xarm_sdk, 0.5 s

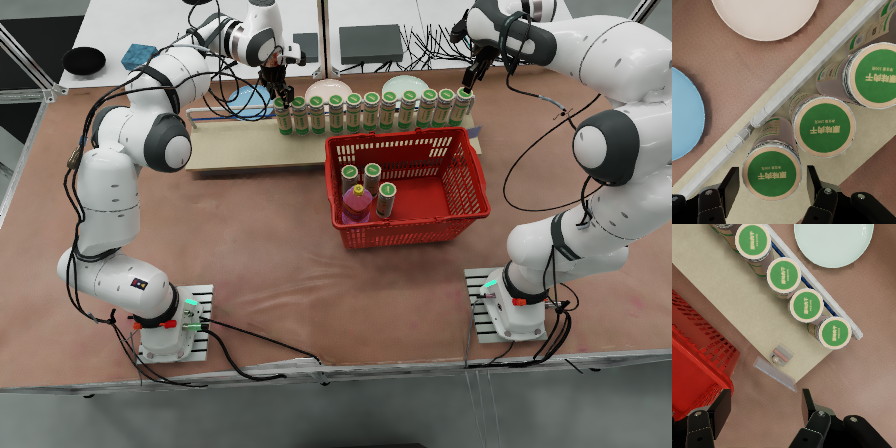R 539 -433 346, 0 0 -100, 71 -70 0, 66. L 647 168 215, -1 1 -100, -71 -70 0, 63. Camera -293 11 1165, 44 -1 -90, -6 -100 -2
right.set_servo_cartesian([538.7, -432.6, 346.4, -179.8, 0.2, 45.5])
right.set_gripper_position(632)
left.set_servo_cartesian([647.4, 168.0, 214.9, -179.8, 0.6, -45.5])
left.set_gripper_position(602)

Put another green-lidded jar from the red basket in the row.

right.set_servo_cartesian([538.4, -432.6, 346.5, -179.8, 0.2, 45.5])
right.set_gripper_position(627)
left.set_servo_cartesian([604.2, 130.0, 290.5, -176.9, -0.2, -26.6])
left.set_gripper_position(690)
